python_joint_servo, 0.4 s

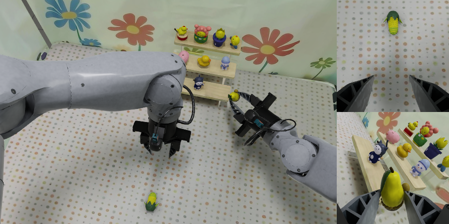R joints -25 -41 -26 -77 36 -25 -17, 532 -122 103, 72 63 -29, 65 -47 59, 26. L joints 9 -66 18 -82 -3 -36 -74, 338 58 91, -33 -2 -94, 2 100 -3, 47. Camera 112 -3 819, 43 8 -90, 18 -98 0
right.servo_j([-0.430, -0.722, -0.455, -1.350, 0.621, -0.439, -0.294])
right.gripper.move(0.026)
left.servo_j([0.153, -1.144, 0.318, -1.438, -0.051, -0.631, -1.295])
left.gripper.move(0.047)

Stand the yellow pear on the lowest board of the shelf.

right.servo_j([-0.556, -0.765, -0.292, -1.518, 1.122, -0.357, -0.442])
right.gripper.move(0.010)
left.servo_j([0.169, -1.103, 0.405, -1.589, -0.095, -0.539, -1.260])
left.gripper.move(0.048)
